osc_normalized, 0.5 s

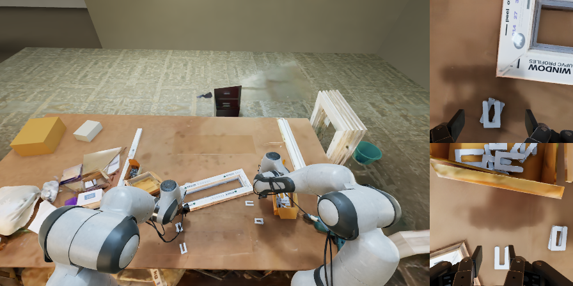R 518 -264 89, -6 0 -100, -100 1 6, 38. L 393 219 66, 0 0 -100, 39 -92 0, 80. Camera -49 50 1151, 69 -4 -73, -3 -100 2

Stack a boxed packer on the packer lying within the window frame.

[-0.014, -0.333, 0.156, 0.007, -0.037, 0.008, 0.15, 0.298, 0.039, -0.025, -0.002, 0.007, -0.041, -0.79]
